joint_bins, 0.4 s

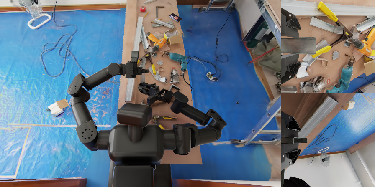R joints -30 -58 48 -132 10 15 23, 447 -7 120, 52 78 -36, 54 3 84, 10. L joints -87 31 -73 -98 140 33 68, 546 -26 191, 54 -31 -78, -26 -95 20, 36. Camera -161 -41 1182, 46 2 -89, 1 -100 -2

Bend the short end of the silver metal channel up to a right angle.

126 131 124 132 115 132 134 0 128 128 128 128 128 128 128 0
